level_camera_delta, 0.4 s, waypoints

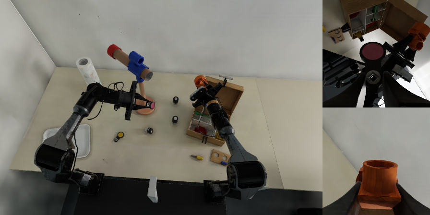R 209 751 533, -14 31 94, 68 -67 32, 36. L -60 697 401, 86 50 7, 21 -47 86, 19. Camera 1021, 1 88 48, 100 -1 0

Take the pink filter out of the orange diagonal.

R560548440453527503464 L500500500500500500481
